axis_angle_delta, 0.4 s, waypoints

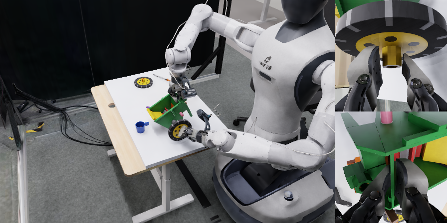R 391 -269 166, 4 7 -100, 100 0 4, 4. L 426 -125 80, 36 -86 -37, -65 6 -76, 23. Camera 880 695 971, -32 -71 -63, -91 41 0

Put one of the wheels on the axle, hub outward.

right position: 0.0 0.0 0.0; rotation: -0.67 -0.74 0.09 0.1; gripper: 0.0
left position: -0.1 -0.8 -0.2; rotation: 0.92 -0.29 -0.27 0.3; gripper: 0.0
